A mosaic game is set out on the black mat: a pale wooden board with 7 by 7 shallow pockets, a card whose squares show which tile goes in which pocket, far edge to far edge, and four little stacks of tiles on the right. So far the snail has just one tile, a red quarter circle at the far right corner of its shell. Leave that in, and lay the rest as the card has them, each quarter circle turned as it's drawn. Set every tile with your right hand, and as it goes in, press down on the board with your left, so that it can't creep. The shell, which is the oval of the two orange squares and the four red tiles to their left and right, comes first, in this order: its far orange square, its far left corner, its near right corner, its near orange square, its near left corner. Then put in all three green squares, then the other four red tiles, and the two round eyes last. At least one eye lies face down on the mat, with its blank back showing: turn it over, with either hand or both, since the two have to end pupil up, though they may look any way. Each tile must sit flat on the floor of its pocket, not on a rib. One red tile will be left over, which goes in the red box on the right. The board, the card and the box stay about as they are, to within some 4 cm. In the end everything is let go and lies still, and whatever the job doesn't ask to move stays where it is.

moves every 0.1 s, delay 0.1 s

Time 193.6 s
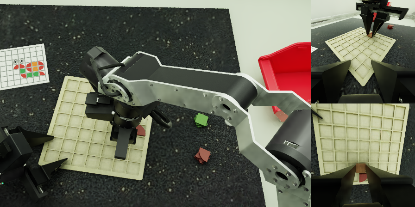C562 R500669321495600506512494599024 L466669309565557550559504419053

R498491498504501501504 L482529481487495510500
R498490503503501501500 L482529481487495510500
R496489510503500502490 L482529481487495510500
R494490516504500503490 L482529481487495510500
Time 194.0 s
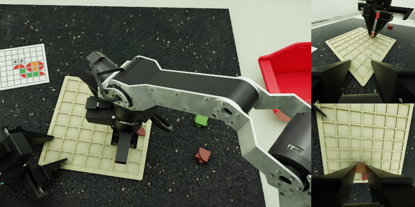C562 R501669318497600506512495599024 L466669309565557550559504419053

R493490519505501503504 L482529481487495510500
R493491517504501503500 L482530481487495510500
R494495514504501503490 L482529481487495510500
R495499512504501502490 L482529481487495510500
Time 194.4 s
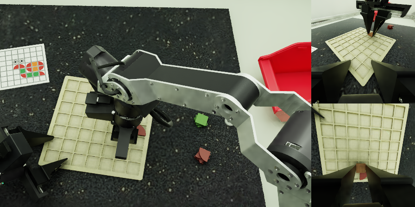C562 R500668321497600506512494599024 L466669309565557550559504419053

R495499511504501502504 L482529481487495510500
R495497511504500502500 L482529481487495510500
R495494511504500503490 L482529481487495510500
R494494510504501503490 L482530481487495510500
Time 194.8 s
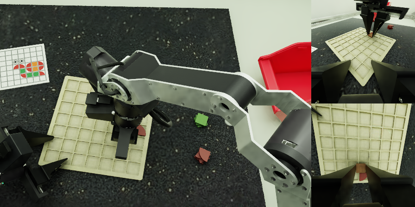C562 R500669321497600506511495599024 L466669309565557550559504419053

R495494511505501503504 L482529481487495510500
R495494511505501503500 L482529481488495510500
R497495508503501502490 L482529481488495510500
R498496505 L482529481487495510500
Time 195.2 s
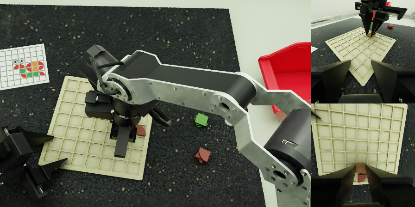C562 R499669322496600507512493599024 L466669309565557550559504419053

R498497503502500501504 L482529481487495510500
R498498502 L482529481487495510500
R499499501500500500490 L482529481487495510500
L482529481487495510500
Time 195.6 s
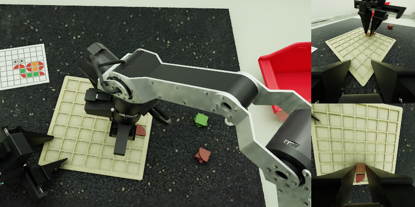C562 R499668323495599509512492599024 L466669309565557550559504419053

R500500500500500500504 L482529481487495510500
L482529481487495510500
R501501499500500500490 L482529481487495510500
R501502500 L482529481487495510500
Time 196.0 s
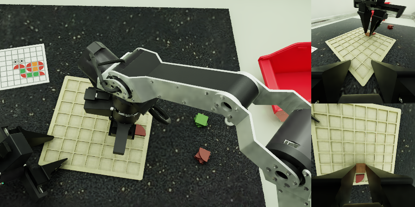C562 R499668323494599509512491599024 L466669309565557550559504419053

R502504501500501500504 L482530481487495510500
R503505501 L482530481487495510500
R503506500500501499490 L482529481487495510500
R502504499 L482529481487495510500
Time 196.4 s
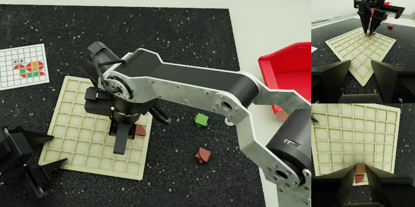C562 R499668324494599510513491599024 L466669309565557550559504419053

R501503499499500500504 L482529481487495510500
R501502499 L482529481487495510500
R501502499500500500490 L482529481487495510500
R501502499 L482530481487495510500
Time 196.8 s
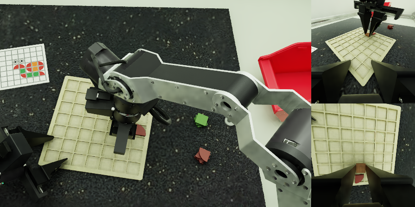C562 R499669324494599510513491599024 L466669309565557550559504419053

R501501499499500500504 L482530481487495510500
L482529481487495510500
R500500500500500500490 L482529481487495510500
R500500497 L482529481487495510500
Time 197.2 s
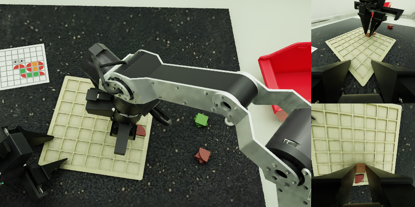C562 R499669324494599510513491599024 L466669309565557550559504419053

R500499494500500500504 L482529481487495510500
R502500494 L482530481487495510500
R504500495500500500490 L482529481487495510500
R503501496 L482529481487495510500
